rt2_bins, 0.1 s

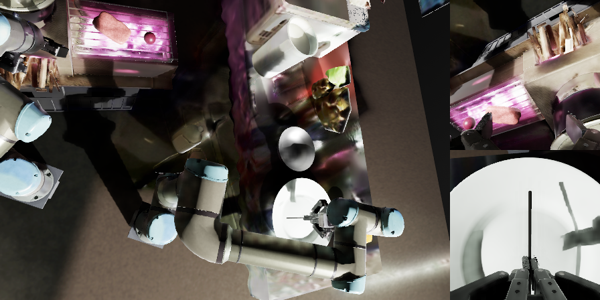R 202 -669 476, -1 2 -100, 93 35 0, 4. L 369 320 419, 49 1 -87, -2 100 0, 88. Camera 0 8 1276, 33 -32 -89, 32 -85 42

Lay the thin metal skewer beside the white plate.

0 105 114 131 128 128 132 255 128 128 128 128 128 128 0
